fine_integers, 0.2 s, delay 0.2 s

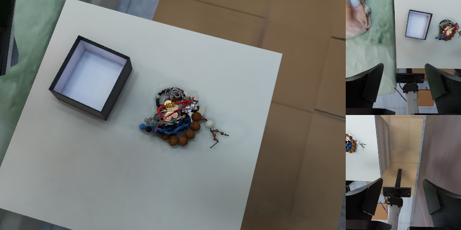R 272 -272 305, 47 1 -88, 2 -100 0, 87. L 279 277 305, 46 1 -89, 0 -100 -1, 87. Camera 144 -1 755, 25 7 -97, 27 -96 0
27217,-27153,30544,-30417,-248,-7544,8700,27941,27740,30468,-30481,4,-7388,8700

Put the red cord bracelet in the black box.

27217,-27153,30544,-30417,-248,-7544,8700,28919,24695,28967,-30577,914,-7336,7234
